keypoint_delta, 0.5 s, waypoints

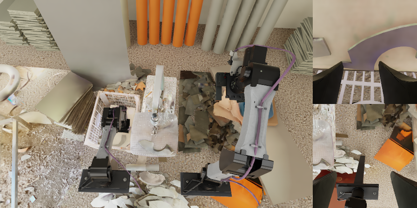R 289 622 389, -1 90 43, 100 2 -2, 87. L -207 1345 558, -10 99 7, 6 -6 100, 56. Camera 1436, 1 86 50, 100 -1 0

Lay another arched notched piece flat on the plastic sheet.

R500500500500500500500500500 L500500500501499514499501487
